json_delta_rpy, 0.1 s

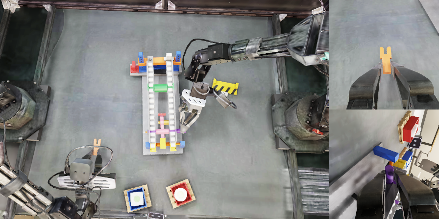R -47 -71 67, -80 18 -58, -59 -4 80, 12. L -129 191 50, 86 2 -50, 0 -100 -4, 12. Camera -209 -11 784, 29 0 -96, 3 -100 1

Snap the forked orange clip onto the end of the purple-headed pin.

{"right": {"grip": 0.00}, "left": {"position": {"x": 1.0, "y": -2.4, "z": 2.0}, "rotation": {"roll": 3.4, "pitch": 1.3, "yaw": -2.1}, "grip": 0.00}}
